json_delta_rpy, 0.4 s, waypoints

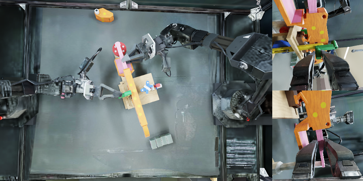R 153 12 167, -55 84 3, 14 6 99, 13. L 32 29 170, -6 -100 2, -2 2 100, 12. Camera 10 10 846, 5 -6 -100, 1 -100 6

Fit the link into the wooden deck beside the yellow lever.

{"right": {"position": {"x": -0.3, "y": 0.1, "z": 0.7}, "rotation": {"roll": 0.2, "pitch": -0.2, "yaw": 0.5}, "grip": 0.00}, "left": {"position": {"x": -0.4, "y": 0.2, "z": 1.9}, "rotation": {"roll": 4.3, "pitch": -15.9, "yaw": 0.0}, "grip": 0.00}}
